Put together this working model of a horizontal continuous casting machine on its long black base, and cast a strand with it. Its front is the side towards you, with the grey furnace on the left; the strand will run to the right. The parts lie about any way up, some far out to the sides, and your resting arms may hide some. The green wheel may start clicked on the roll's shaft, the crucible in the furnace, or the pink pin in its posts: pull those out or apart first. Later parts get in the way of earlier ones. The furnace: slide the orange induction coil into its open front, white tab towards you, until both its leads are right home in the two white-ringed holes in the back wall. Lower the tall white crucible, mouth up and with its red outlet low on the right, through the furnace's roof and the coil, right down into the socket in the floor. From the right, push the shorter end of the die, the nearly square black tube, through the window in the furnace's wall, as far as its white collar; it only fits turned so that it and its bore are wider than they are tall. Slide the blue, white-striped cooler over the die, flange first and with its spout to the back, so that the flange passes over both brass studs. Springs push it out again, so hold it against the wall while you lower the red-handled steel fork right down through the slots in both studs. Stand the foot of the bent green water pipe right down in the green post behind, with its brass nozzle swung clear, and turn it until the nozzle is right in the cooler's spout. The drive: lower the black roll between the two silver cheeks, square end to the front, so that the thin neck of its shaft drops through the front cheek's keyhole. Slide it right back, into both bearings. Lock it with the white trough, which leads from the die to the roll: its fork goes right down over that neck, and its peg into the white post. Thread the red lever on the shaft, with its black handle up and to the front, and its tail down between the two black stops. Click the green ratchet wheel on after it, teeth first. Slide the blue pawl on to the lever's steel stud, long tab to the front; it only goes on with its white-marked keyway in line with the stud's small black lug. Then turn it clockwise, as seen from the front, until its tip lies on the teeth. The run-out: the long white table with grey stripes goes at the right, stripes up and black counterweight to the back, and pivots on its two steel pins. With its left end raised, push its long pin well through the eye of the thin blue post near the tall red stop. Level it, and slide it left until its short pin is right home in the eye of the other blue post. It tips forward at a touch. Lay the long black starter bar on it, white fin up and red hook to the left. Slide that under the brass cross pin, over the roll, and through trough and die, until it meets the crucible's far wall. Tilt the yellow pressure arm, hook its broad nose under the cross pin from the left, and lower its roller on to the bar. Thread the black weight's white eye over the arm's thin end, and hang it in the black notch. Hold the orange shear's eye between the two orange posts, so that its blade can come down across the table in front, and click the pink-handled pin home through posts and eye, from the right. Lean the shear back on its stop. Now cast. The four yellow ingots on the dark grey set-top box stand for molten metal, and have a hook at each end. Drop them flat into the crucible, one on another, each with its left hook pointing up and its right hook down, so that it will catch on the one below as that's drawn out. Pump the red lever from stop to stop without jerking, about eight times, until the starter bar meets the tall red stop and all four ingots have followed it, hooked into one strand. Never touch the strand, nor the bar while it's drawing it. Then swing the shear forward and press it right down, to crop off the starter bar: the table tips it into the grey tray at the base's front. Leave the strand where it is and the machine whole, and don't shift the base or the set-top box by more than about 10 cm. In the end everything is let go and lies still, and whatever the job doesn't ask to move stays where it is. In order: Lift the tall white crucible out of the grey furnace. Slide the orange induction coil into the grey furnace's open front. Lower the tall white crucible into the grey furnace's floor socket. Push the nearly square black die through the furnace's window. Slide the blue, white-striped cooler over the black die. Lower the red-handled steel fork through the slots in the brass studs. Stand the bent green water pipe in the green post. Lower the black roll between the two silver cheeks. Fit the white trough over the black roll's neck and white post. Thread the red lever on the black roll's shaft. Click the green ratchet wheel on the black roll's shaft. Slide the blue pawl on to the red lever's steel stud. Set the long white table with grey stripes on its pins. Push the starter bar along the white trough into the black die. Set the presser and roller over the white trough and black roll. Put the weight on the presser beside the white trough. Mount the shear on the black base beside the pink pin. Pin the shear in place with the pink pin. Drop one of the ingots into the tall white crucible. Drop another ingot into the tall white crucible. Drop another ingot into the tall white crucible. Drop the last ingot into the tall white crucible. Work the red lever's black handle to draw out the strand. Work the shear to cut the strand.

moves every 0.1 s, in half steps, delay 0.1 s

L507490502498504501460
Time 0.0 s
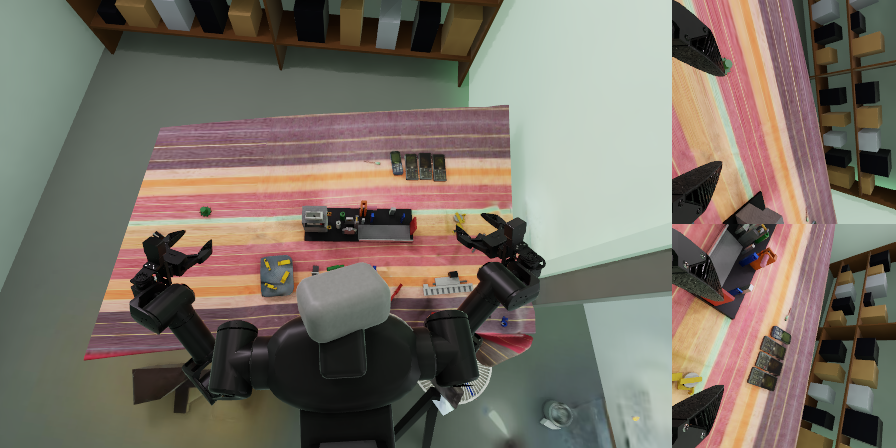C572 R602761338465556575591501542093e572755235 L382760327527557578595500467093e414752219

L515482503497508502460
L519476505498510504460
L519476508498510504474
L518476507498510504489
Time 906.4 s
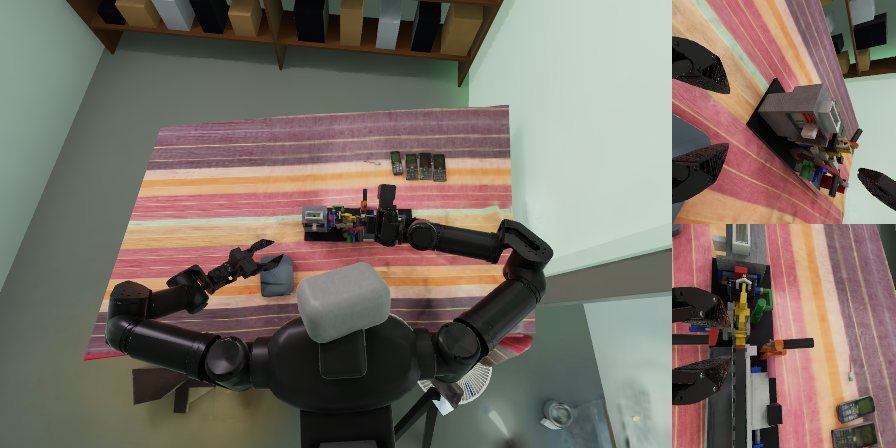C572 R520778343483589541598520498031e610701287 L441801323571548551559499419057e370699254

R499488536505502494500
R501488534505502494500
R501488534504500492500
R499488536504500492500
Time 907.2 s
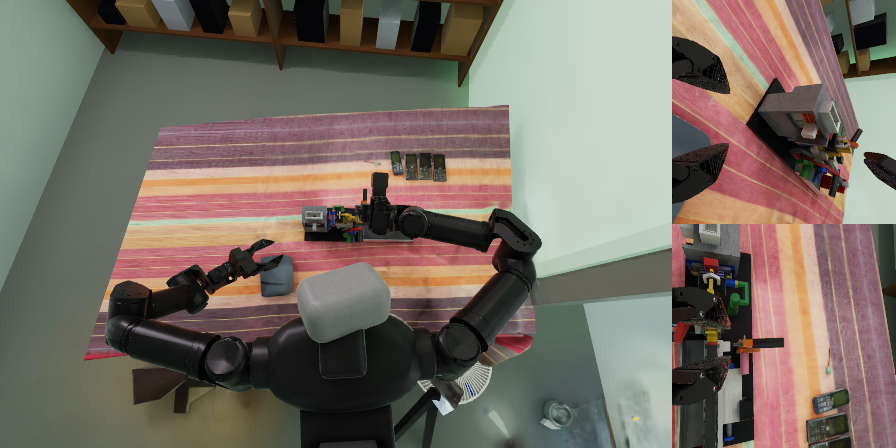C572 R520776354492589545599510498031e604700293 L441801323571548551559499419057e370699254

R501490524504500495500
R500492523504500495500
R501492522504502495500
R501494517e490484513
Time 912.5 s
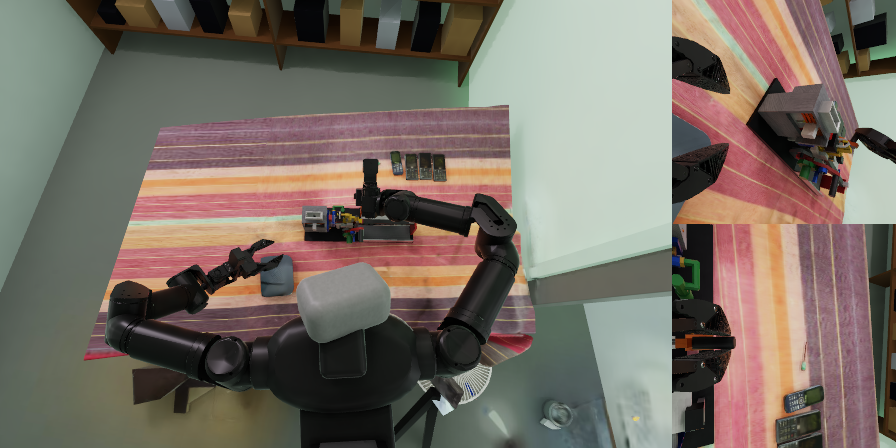C572 R521783372501587550600500497015e593698302 L441801323571548551559499419057e370699254

R500504497
R500504497
R500502497
R500502497
R500504497
R500504497
R500502497
R500502497
R500504497
R500504497
R500502497
R501498484493500500490
R499494473487500500490
R497492467484498499490
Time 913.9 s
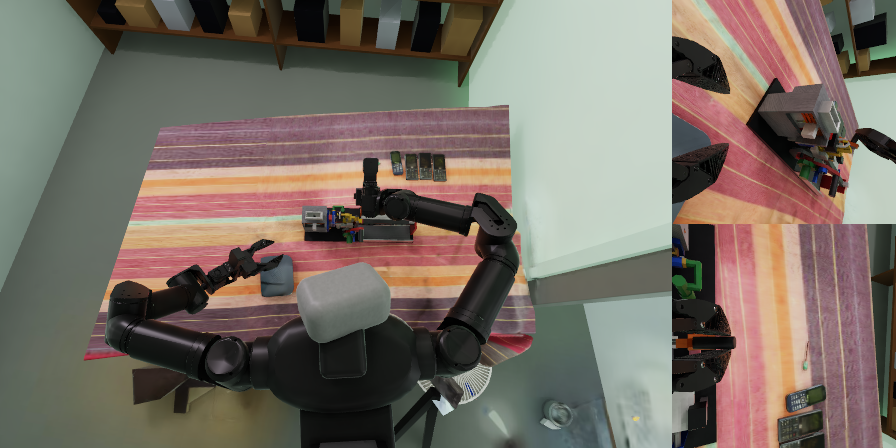C572 R521783371501588548600500496015e593697302 L441801323571548551559499419057e370699254

R497494470486498501490
R500498470486498501490
R500498467484500499490
R499500466483500501490
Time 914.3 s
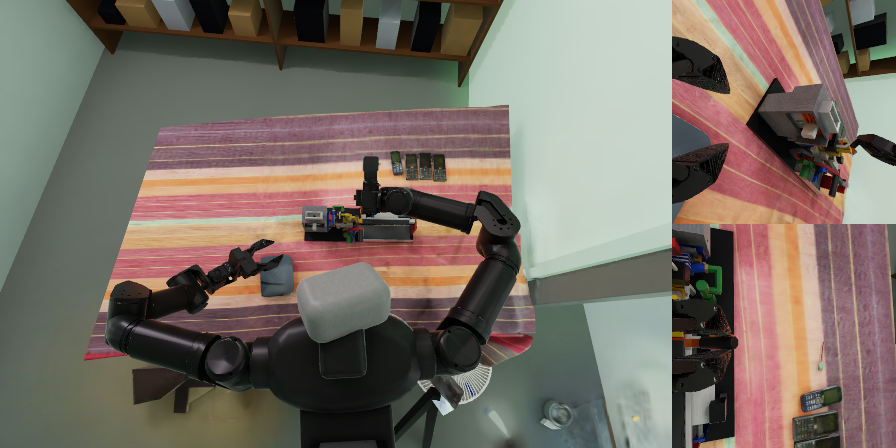C572 R520781365501592539600500497015e593695302 L441801323571548551559499419057e370699254

R499502468486498501490
R499504468486498501490
R499508466484500499490
R499510466483500501490
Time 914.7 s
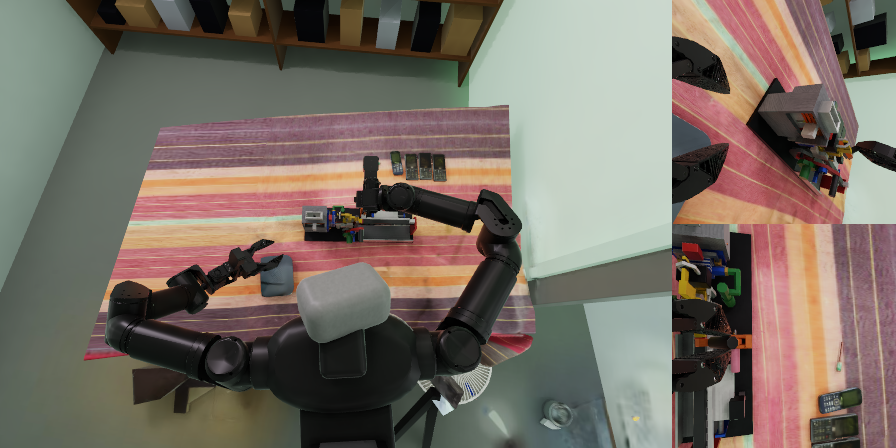C572 R520781360500596529600500497015e593695303 L441801323571548551559499419057e370699254

R499510468484498499490
R498512471490498500490
R498514471
R499518468
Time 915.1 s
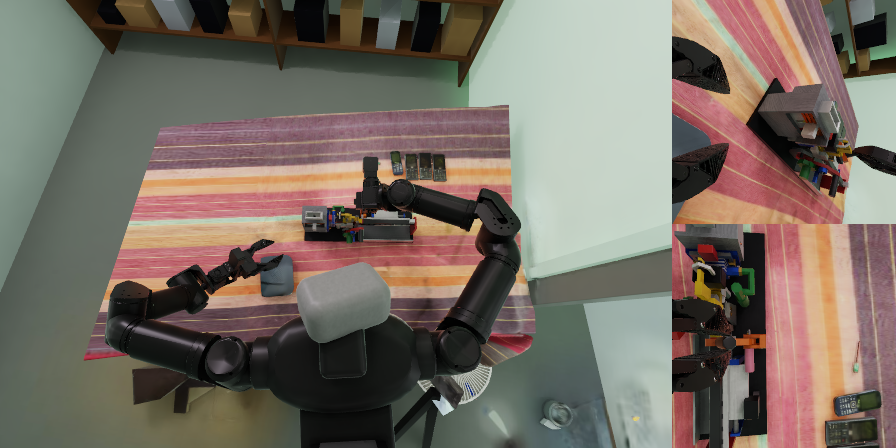C572 R520782355500597522600500497015e592694303 L441801323571548551559499419057e370699254

R499520468e504496499
R500520470e503494500
R501514479
R501514482504500499490
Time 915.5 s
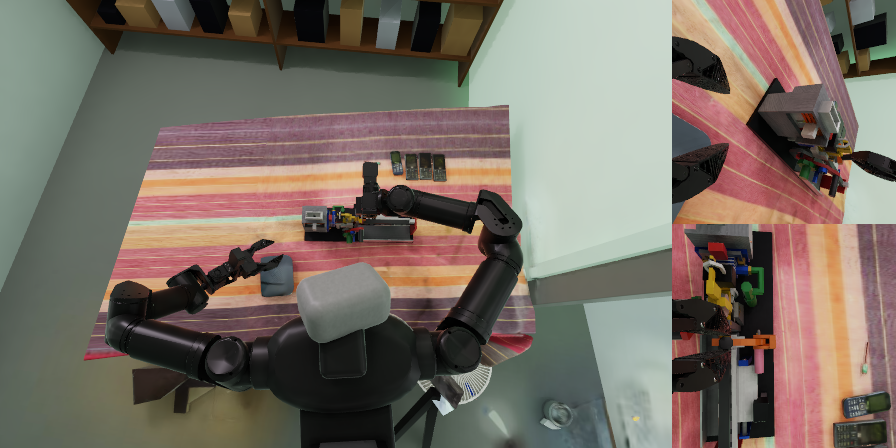C572 R520784352500598522600500497015e594694302 L441801323571548551559499419057e370699254

R501514484514500499490
R499514483517498499490
R501512484512498499490
R500514487510500500490
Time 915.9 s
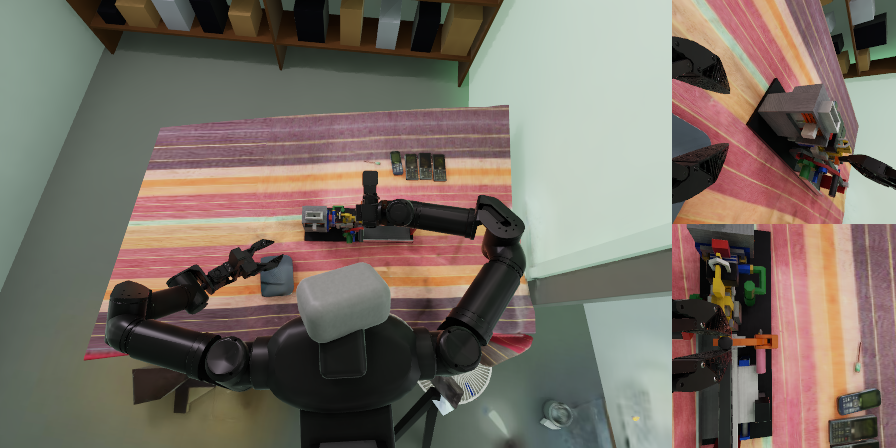C572 R520785350501595531600500497015e596696301 L441801323571548551559499419057e370699254

R500514487510500500490
R500514487510500500490
R502514489510500500490
R502514489510500500490
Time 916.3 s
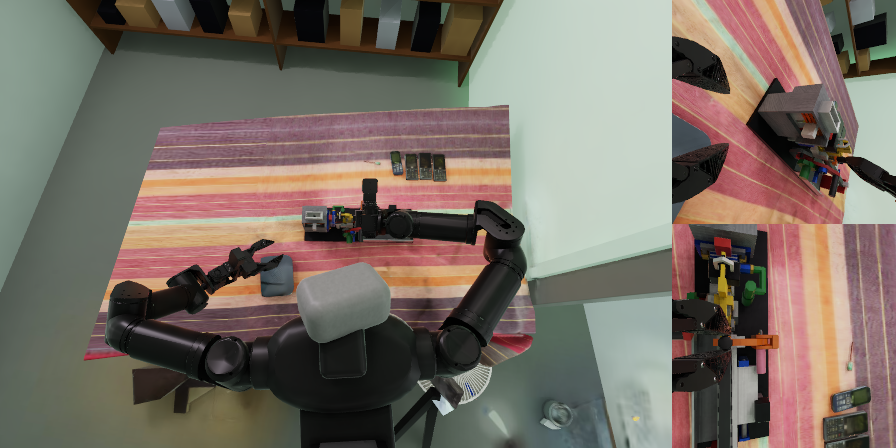C572 R520786349501592539600500497015e597698299 L441801323571548551559499419057e370699254

R502514489510500500490e503504498
R502514489512500499490e502504496
R502514489512498499490
R503514490510500500490
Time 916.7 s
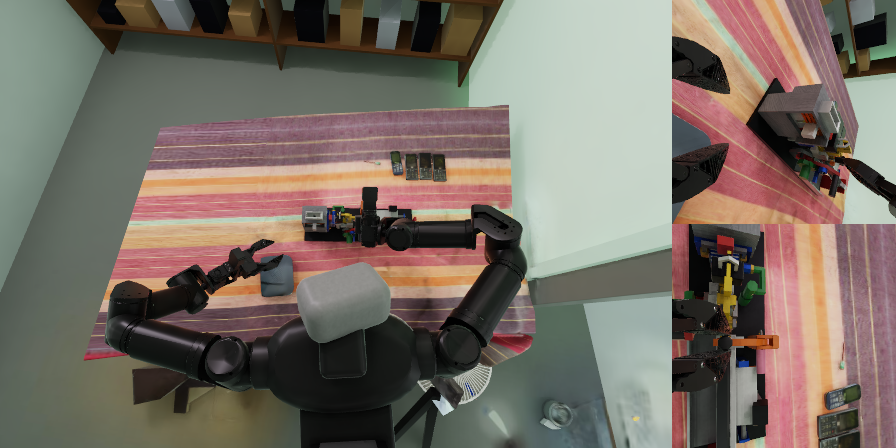C572 R520787348501588547600500497015e598699298 L441801323571548551559499419057e370699254

R503514490510500500490
R503516490512500499490
R503516490510500500490
R502512493
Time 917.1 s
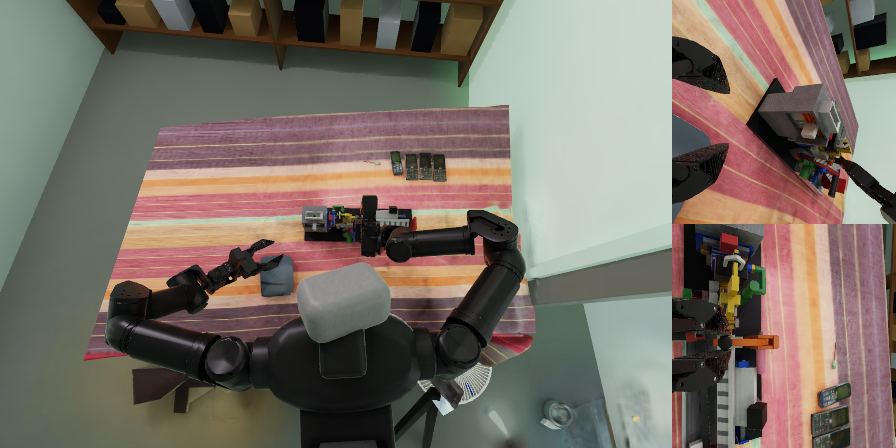C572 R520789347501583555600500497015e598702297 L441801323571548551559499419057e370699254

R504510495
R504510495
R504510495
R504510495
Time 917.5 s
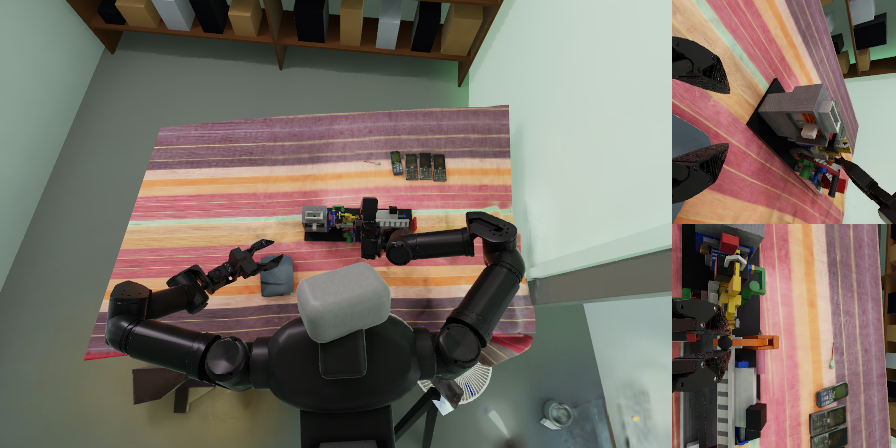C572 R520789347501583556600501497015e598703297 L441801323571548551559499419057e370699254

R504510495
R504510495
R504510495
R504510495
R504510495
R504510495
R504510495
R504510495
R503504498487500500490
R504498502477500500490
R502490509474500499490
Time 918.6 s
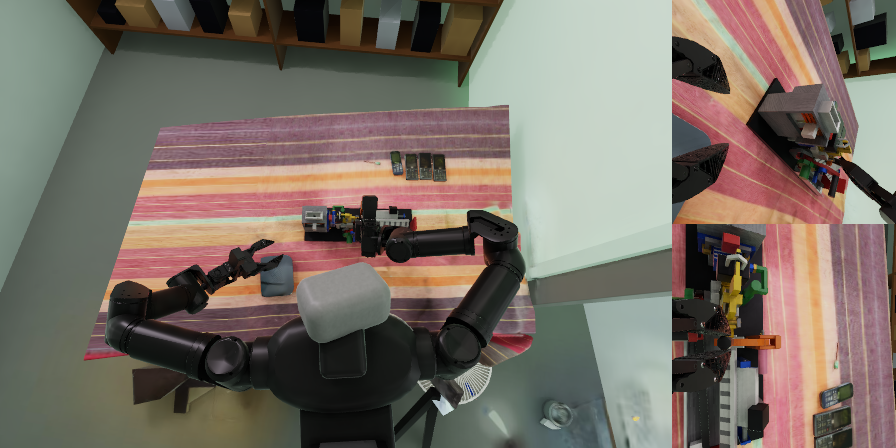C572 R520789346501586552600500497015e598702297 L441801323571548551559499419057e370699254

R501488512476500501490
R500486513478500501490
R500486513480500500490
R500492510490500500516
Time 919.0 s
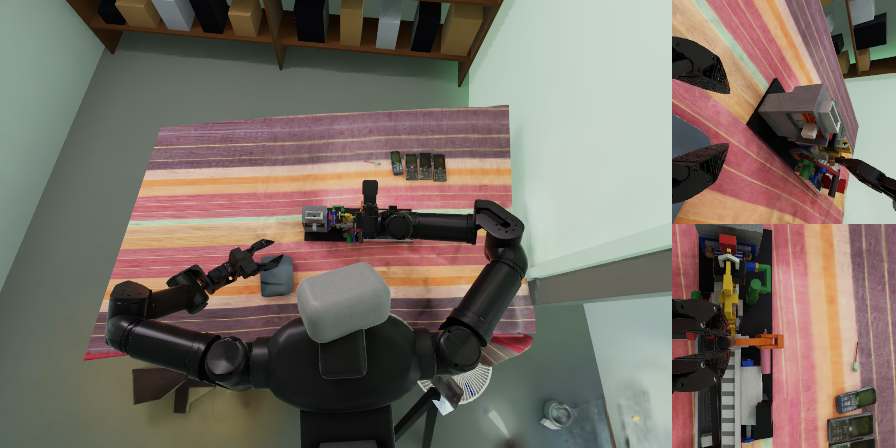C572 R520787348501594535600500498015e597696300 L441801323571548551559499419057e370699254

R500496507498502501516
R501498502500500500514
R500500500500500500507
hold
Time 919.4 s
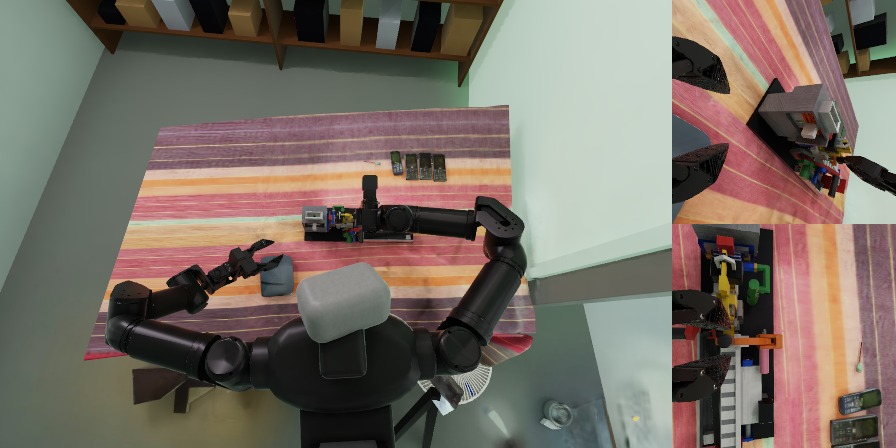C572 R520787348501595532600500498029e596695301 L441801323571548551559499419057e370699254

hold
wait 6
R500488497
R500476493
R500468493
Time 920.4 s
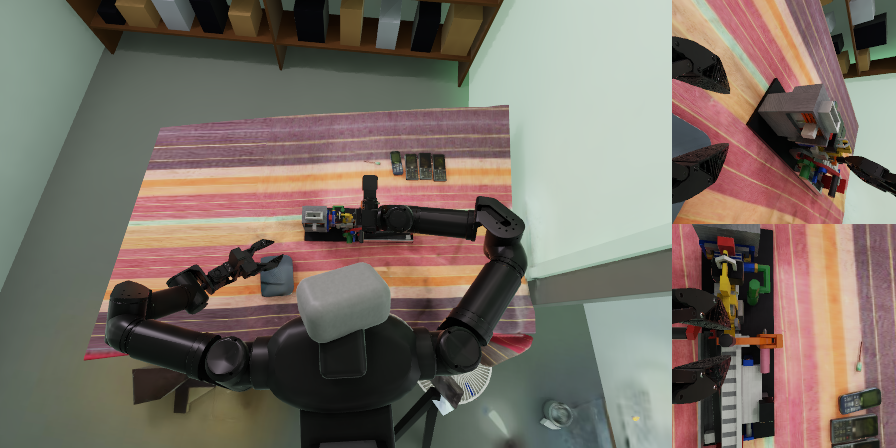C572 R520786348501595532600500497030e597695300 L441801323571548551559499419057e370699254

R499478496
R501480494
R500476490
R498468491
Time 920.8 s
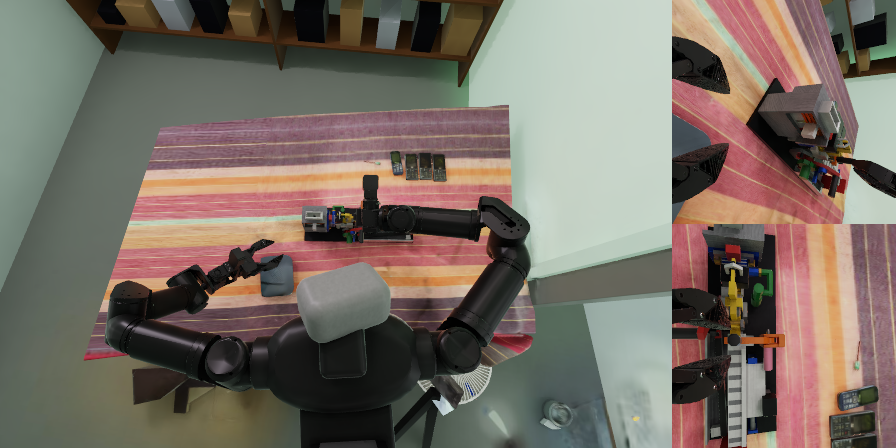C572 R520781346501595532600500497030e598693300 L441801323571548551559499419057e370699254

R498468491e506472501
R500470490e506470501
R502470489
R502482493
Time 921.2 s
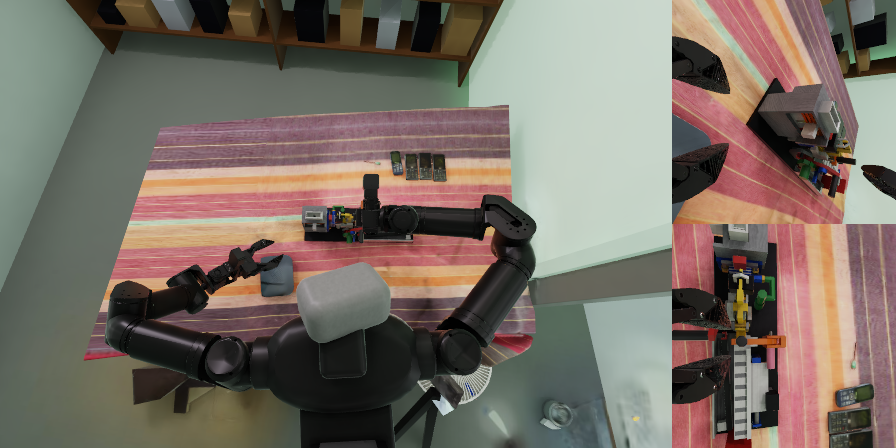C572 R520775344501595532600500497030e599689300 L441801323571548551559499419057e370699254

R500482493
R502476489
R500470487e506472498
R500470487e504468499
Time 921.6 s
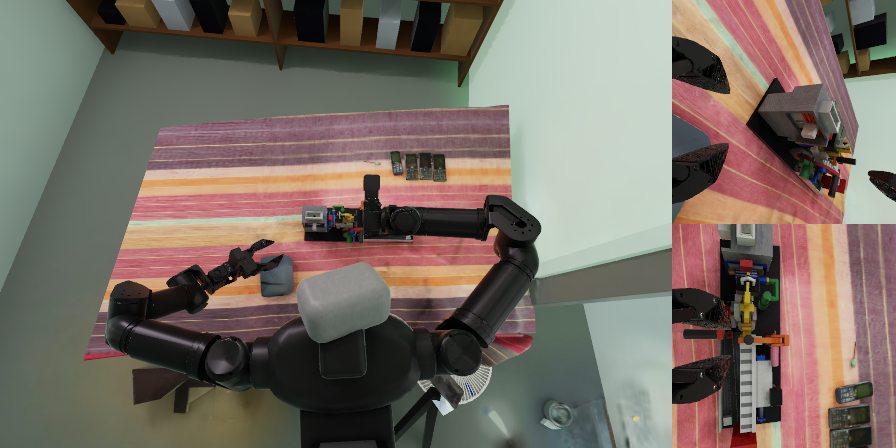C572 R520772341501595532600500497030e600687299 L441801323571548551559499419057e370699254

R500472487
R501474484
R501474484
R498480491
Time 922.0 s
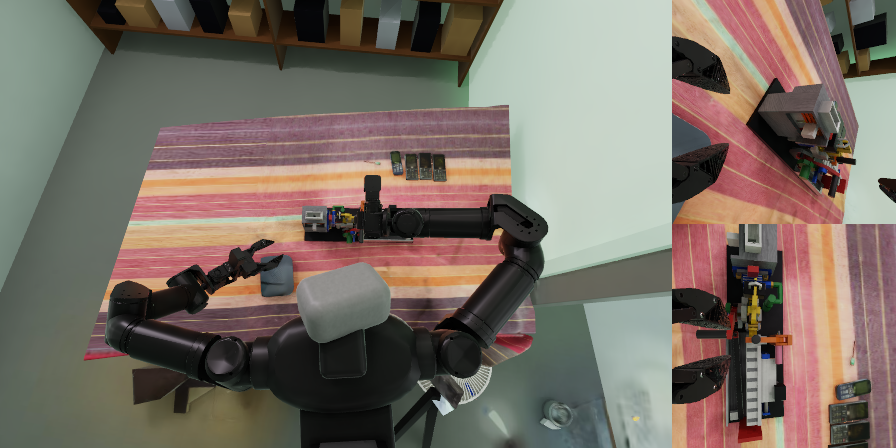C572 R520766338501595532600500497030e601683299 L441801323571548551559499419057e370699254

R499490498e498478501
R501496502e498480501
hold
hold
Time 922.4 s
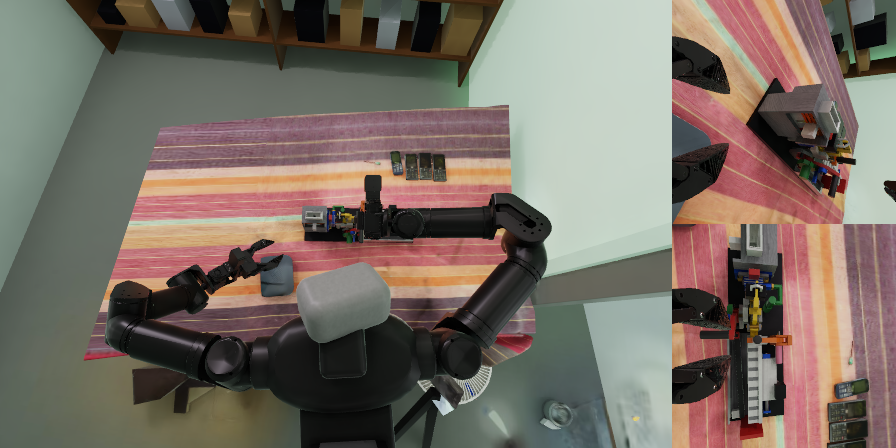C572 R520765338501594533600500497030e601680299 L441801323571548551559499419057e370699254

hold
hold
hold
hold
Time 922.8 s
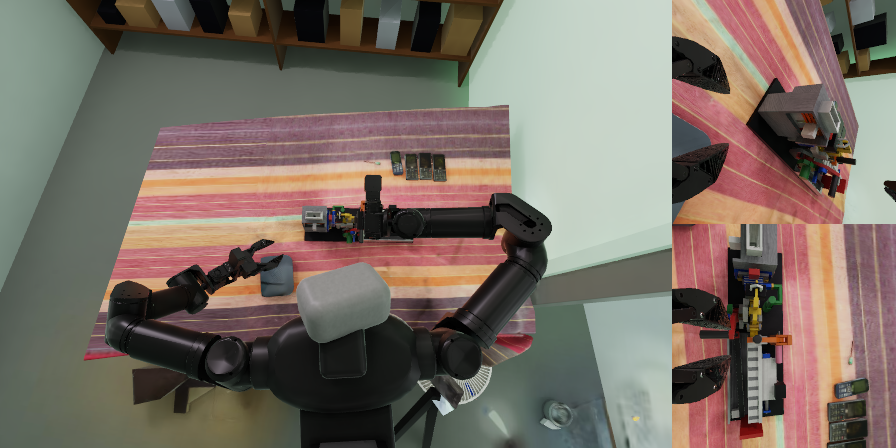C572 R520764338501594533600500497030e601680299 L441801323571548551559499419057e370699254

hold
hold
hold
hold
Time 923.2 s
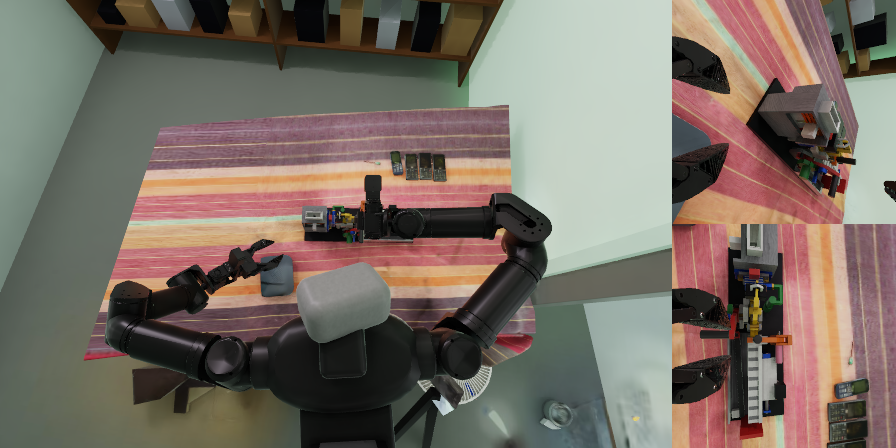C572 R520765338501595533600500497030e601680299 L441801323571548551559499419057e370699254

hold
hold
hold
hold
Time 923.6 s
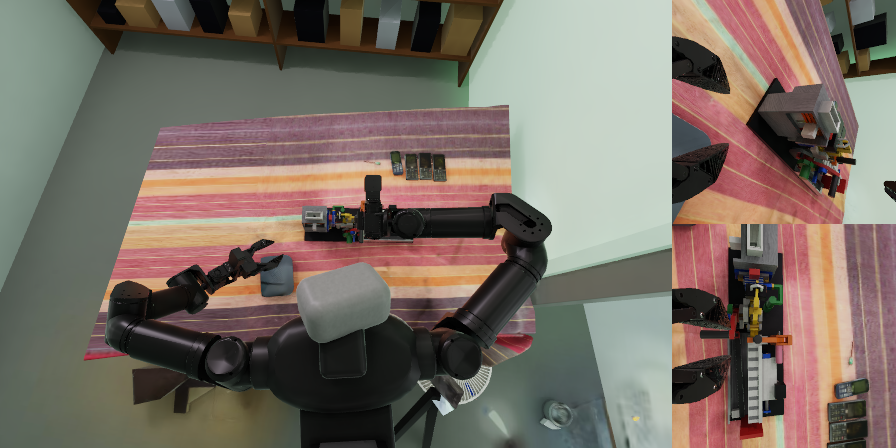C572 R520765338501595533600500497030e601680299 L441801323571548551559499419057e370699254

done
